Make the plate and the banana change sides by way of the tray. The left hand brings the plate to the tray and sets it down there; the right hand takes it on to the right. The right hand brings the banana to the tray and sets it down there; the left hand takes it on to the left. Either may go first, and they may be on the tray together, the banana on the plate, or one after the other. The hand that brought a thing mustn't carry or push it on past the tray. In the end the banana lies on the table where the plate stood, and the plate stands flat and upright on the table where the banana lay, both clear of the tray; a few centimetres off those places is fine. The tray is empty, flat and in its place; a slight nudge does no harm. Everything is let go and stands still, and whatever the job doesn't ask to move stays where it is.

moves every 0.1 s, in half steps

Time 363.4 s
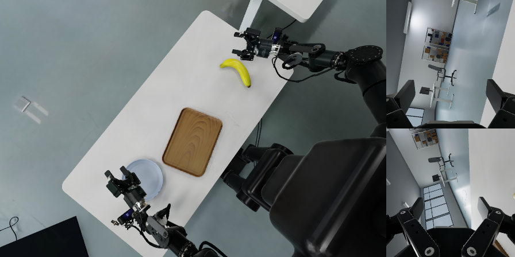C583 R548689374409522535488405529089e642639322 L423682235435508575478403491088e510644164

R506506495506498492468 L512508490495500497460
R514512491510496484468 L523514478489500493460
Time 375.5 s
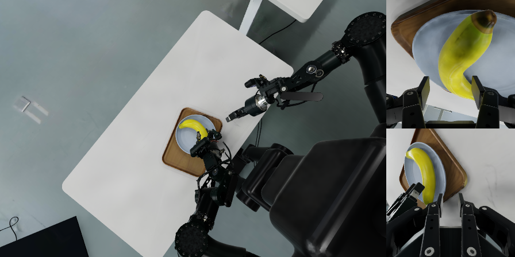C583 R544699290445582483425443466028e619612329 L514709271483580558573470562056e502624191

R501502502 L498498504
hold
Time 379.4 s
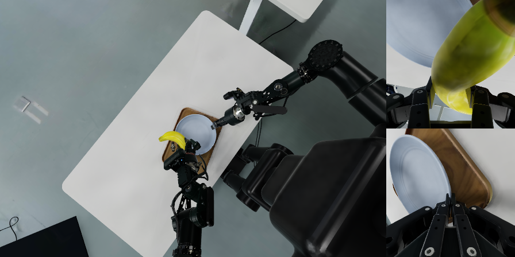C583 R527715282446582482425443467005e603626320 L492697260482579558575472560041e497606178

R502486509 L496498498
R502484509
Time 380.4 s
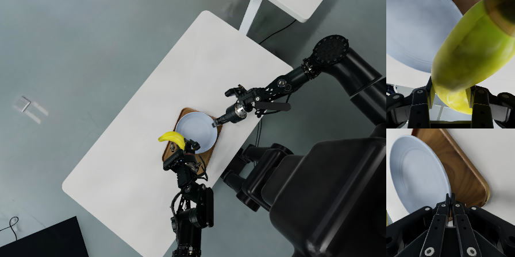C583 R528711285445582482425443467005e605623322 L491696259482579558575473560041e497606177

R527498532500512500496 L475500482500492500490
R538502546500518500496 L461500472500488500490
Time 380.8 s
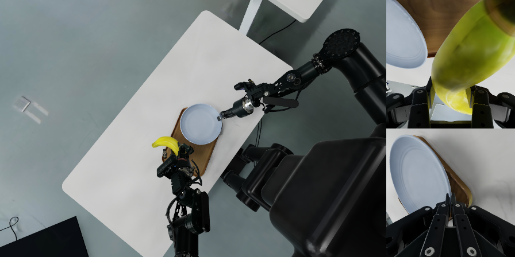C583 R535711293443581489422442477005e613622326 L483696254478579557570472566041e496605173

R549502556502522499496 L451504463500484500490
R547504554500522497496 L452506464500484500490
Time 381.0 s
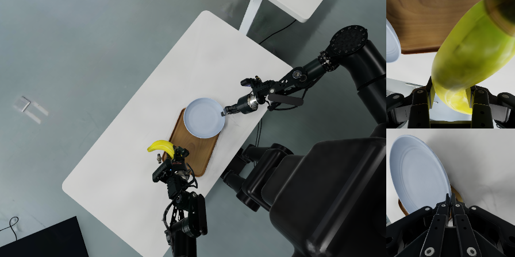C583 R540711299443582494420443483005e618621327 L479696251475579556566472569041e496605171

R547502554499522498496 L454508463500484500490
R547502554500522500496 L454510463500484500490
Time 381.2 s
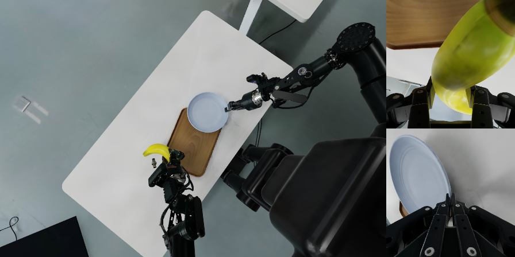C583 R545711304443582498419443489005e623621329 L474697247472579554563472573041e496605169

R547502554500522500496 L453512461500484500490
R547502554500522500496 L454516463500484500490
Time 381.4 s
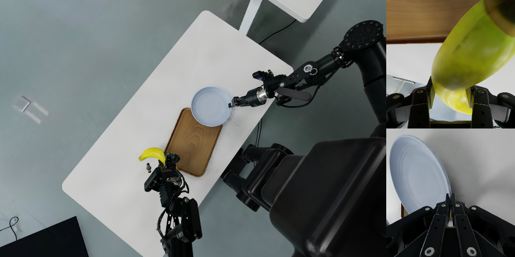C583 R550711309442582503418443496005e628620329 L470698244469579553559472576041e497606167

R549502556500522500496 L454518463500484500490
R547502554500522500496 L455520464500484500490
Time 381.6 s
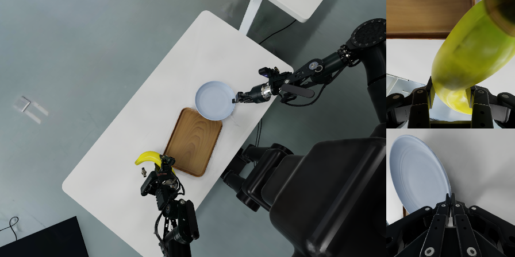C583 R554711315443582507418442502005e632619330 L465700240466579551555472579041e497607166

R547502554502522499496 L457520463500484500490
R547502554502522499496 L458522465499486498490
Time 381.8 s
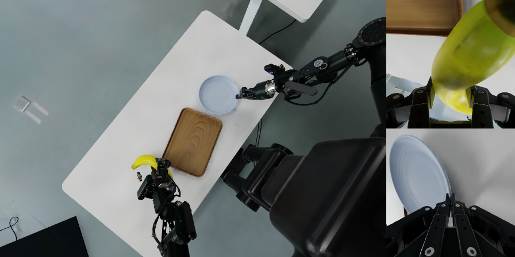C583 R559711320444582512419442508005e636618330 L461702237463579550550472582041e497608165

R547500554500522500496 L456522466500484500490
R547500554500522500496 L458522468500484500490
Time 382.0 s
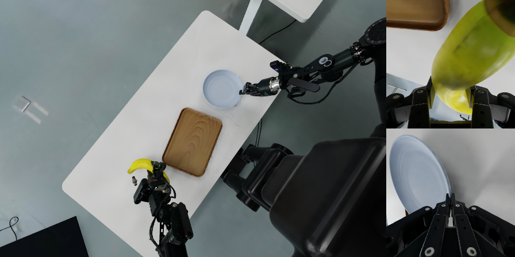C583 R564711326445582516420442515005e640617330 L456704233460579547545472585041e497610165

R547502554499522498496 L460524468502486499490
R546502553499522498496 L460526468502486499490
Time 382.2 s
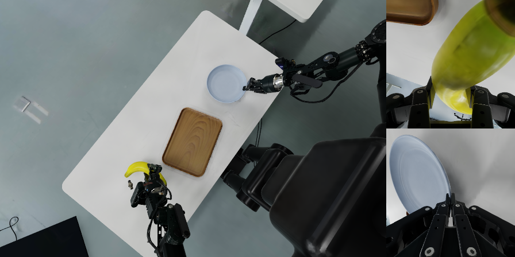C583 R569711330446582520421443522005e644616330 L452706230458578546541471586041e497611165

R549500556502522499496 L463530468499484498490
R549504556502520499496 L467536473499488498490
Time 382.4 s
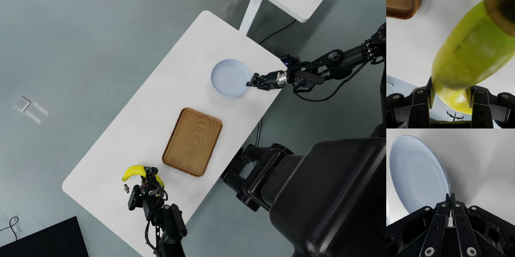C583 R573711336448582524423443527005e647615329 L448709227456579544537471589041e497614165

R547506554500516500496 L470540476500492500490
R545514551500508500496 L478546479
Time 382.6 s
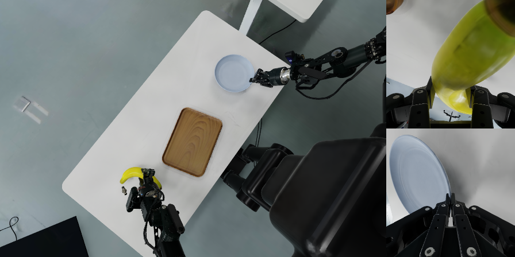C583 R578712341449582526424443531005e650614329 L444713225455578543535471589041e498617166

R545522551 L489546486
R534530534 L496540493
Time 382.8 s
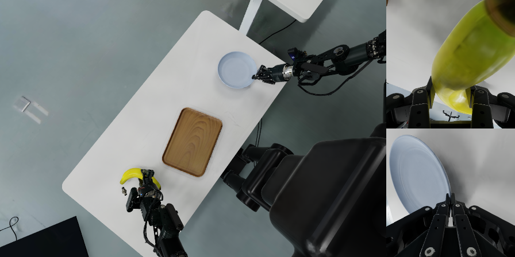C583 R581714346449582527425443532005e651614328 L443717224455579542534471589041e498620167

R521534519 L500534497
R507530502 L503526500
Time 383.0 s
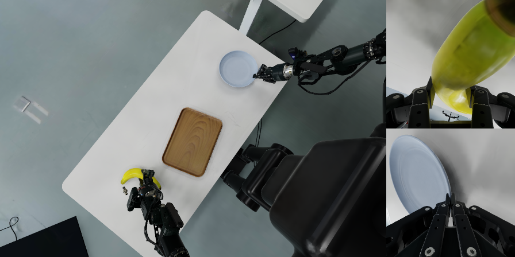C583 R583717347449582527425443532005e651616328 L443720223455579542534472590041e499623169

R503524497 L503520500
R500516497502498499522 L501512502500498500515
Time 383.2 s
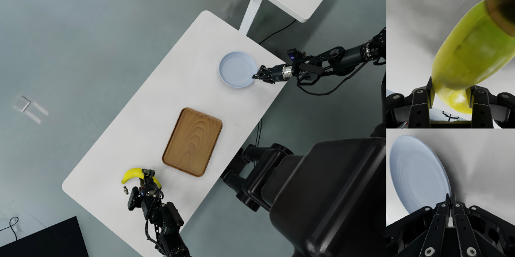C583 R583719347450582527424443532007e650617328 L443721223455579542534472590041e499624169

R500510497502498499522 L503506500500498500515
R500504497500498500516 L500502500502500499512
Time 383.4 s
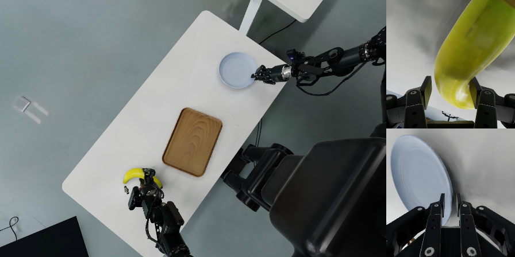C583 R583720347449582527424443532023e649618328 L443721224455579542534471590052e499624169

R503502497 L502504499
R512488495 L507488489
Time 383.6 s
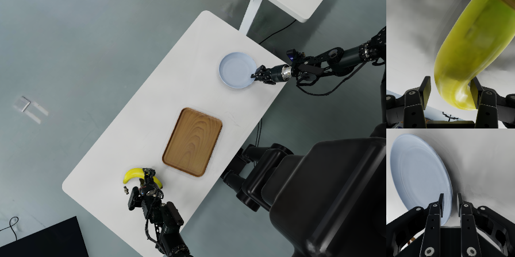C583 R583719347449582527424443532025e650617328 L444721223455579543534471589054e499624169

R522474492 L516474484
R528456493 L516456479
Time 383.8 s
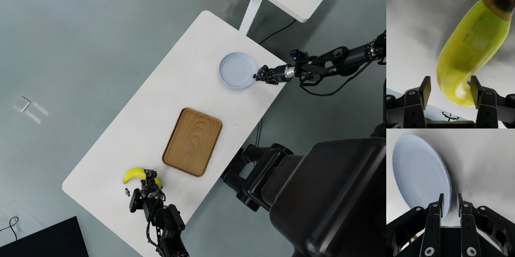C583 R585716345449582526424443532025e653614328 L446718222456579543534471589054e498620166

R529448491 L519448476
R529444494503500500540 L518442478500498500535
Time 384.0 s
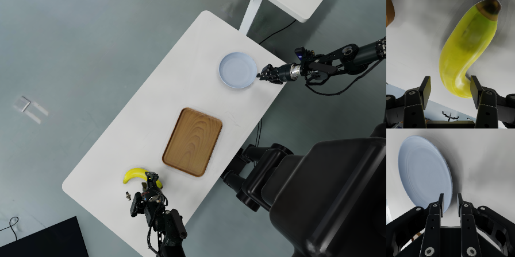C583 R588711344449582527424443531032e656610327 L449713219456579542534471590060e498615161

R529442494503500500540 L516440479500500500535
R525448495502500499540 L512446483501500502523
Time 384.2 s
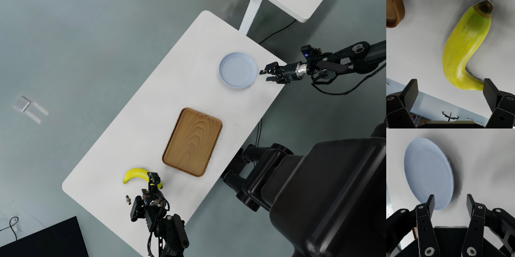C583 R591705343449582527424443531063e660605326 L451708218456579542534471590085e498611157

R519454498502500499531 L507454484500498503506
R508474501500500500519 L504474492
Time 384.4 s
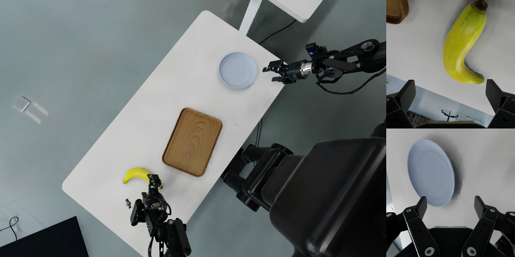C583 R592701343450582527424443531083e663602324 L452704216455579542533472590088e499608155

R503492503501500502508 L499490498
hold
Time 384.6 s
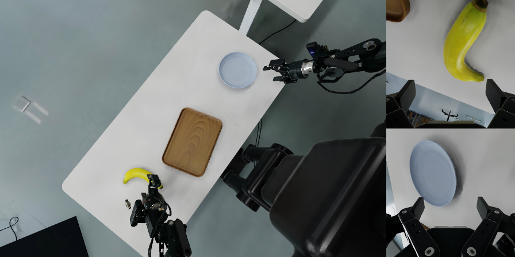C583 R592701343449582527424442531087e663602324 L452703216455579542533472590088e499607155

hold
hold
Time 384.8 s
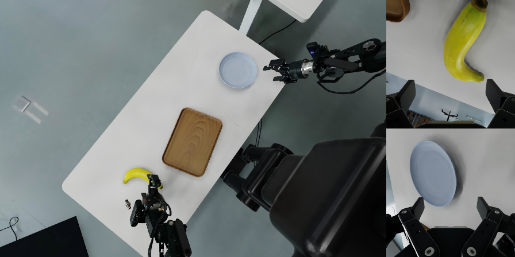C583 R592701343449582527425442531087e663602324 L452703216455579542533472590088e499607155

hold
hold
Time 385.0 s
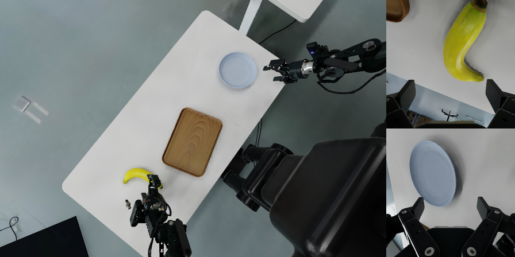C583 R592701343449582527424442531087e663602324 L452703216455579542533472590088e499607155

hold
hold
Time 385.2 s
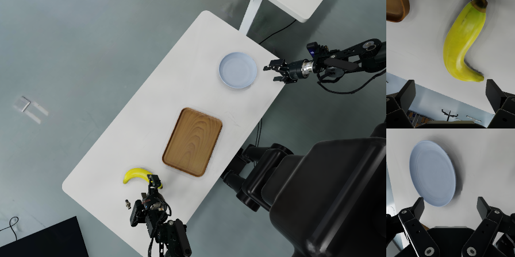C583 R592701343449582527424442531087e663602324 L452703216455579542533472590088e499607155

hold
hold
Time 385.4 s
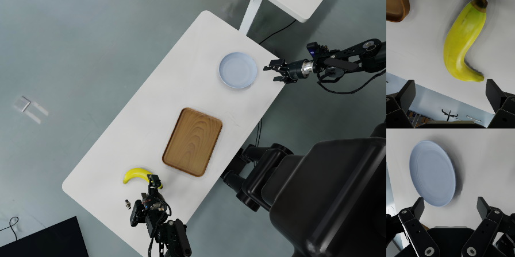C583 R592701343449582527424442531087e663602324 L452703216455579542533472590088e499607155

hold
hold
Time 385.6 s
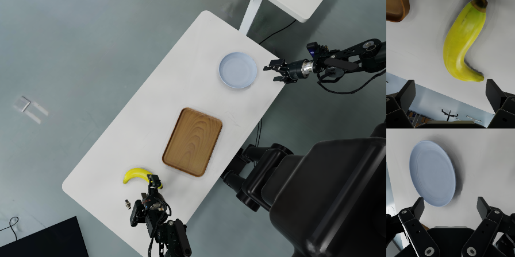C583 R592701343449582527424442531087e663602324 L451703216455579542533472590088e499607155

hold
hold
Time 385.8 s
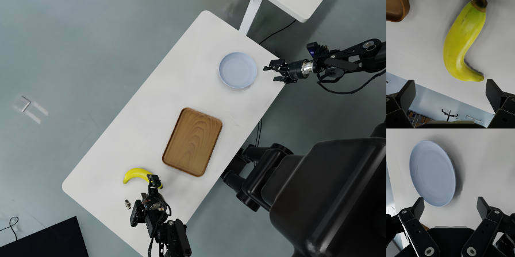C583 R592701343449582527424442531087e663602324 L451703216455579542533472590088e499607155

done
